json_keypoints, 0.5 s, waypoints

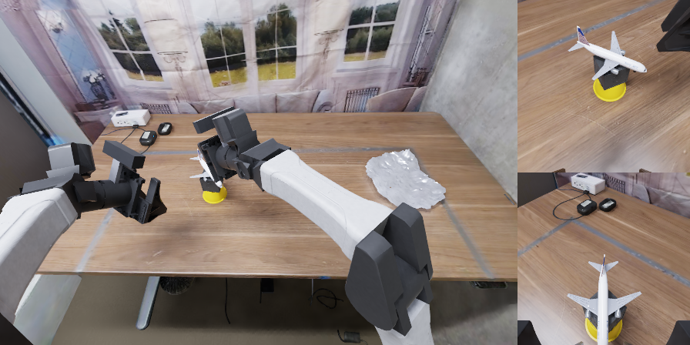R 478 128 180, 66 53 -53, 62 -78 -1, 38. L 385 290 153, 65 -41 -64, -53 -85 0, 72. Camera 23 15 645, 69 2 -73, 1 -100 -2
{"right": {"points": [398.9, 64.9, 243.4, 460.1, 151.2, 179.7, 496.4, 105.5, 179.4]}, "left": {"points": [307.1, 339.1, 229.3, 360.6, 251.1, 152.3, 409.9, 329.3, 152.7]}}

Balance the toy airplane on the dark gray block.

{"right": {"points": [395.0, 62.2, 259.7, 457.4, 149.0, 197.9, 493.4, 103.6, 197.8]}, "left": {"points": [307.0, 339.1, 229.3, 360.5, 251.1, 152.3, 409.8, 329.2, 152.6]}}
